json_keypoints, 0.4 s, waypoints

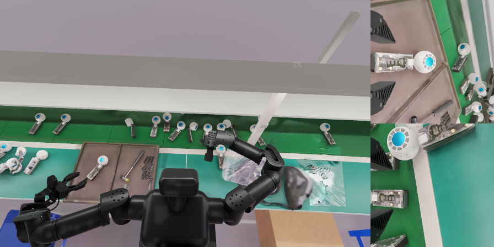R 491 -194 97, 39 -8 -92, 20 98 0, 64. L 238 590 98, 72 -42 -56, -50 -86 0, 63. Camera -179 -20 1342, 55 -1 -83, 2 -100 2
{"right": {"points": [444.2, -184.7, 206.7, 482.8, -235.4, 96.8, 499.2, -153.4, 96.6]}, "left": {"points": [151.5, 639.9, 165.3, 216.8, 554.1, 98.1, 258.5, 625.8, 98.3]}}

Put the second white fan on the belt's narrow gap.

{"right": {"points": [415.5, -189.1, 212.2, 453.8, -239.8, 102.0, 470.2, -157.0, 102.0]}, "left": {"points": [151.5, 640.0, 165.2, 216.3, 553.6, 98.0, 258.7, 626.5, 98.2]}}
